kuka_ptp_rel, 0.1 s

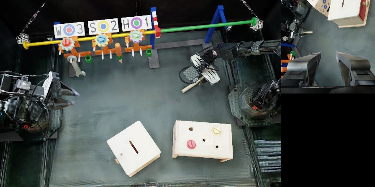R joints -41 -4 52 20 38 -85, 135 -249 18, -10 19 -98, -87 -49 -1, 37. L joints -5 -63 53 1 48 53, -10 247 251, -6 -78 -62, -54 55 -64, 29. Camera -309 23 1003, 37 -1 -93, -6 -100 -2

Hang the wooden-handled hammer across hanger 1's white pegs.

R: PTP_REL {A1 0.17, A2 0.02, A3 -0.13, A4 -0.37, A5 0.11, A6 0.67}
R: GRIP(0.0)
L: PTP_REL {A1 0.12, A2 0.00, A3 0.00, A4 -0.15, A5 0.00, A6 0.18}
L: GRIP(29.3)
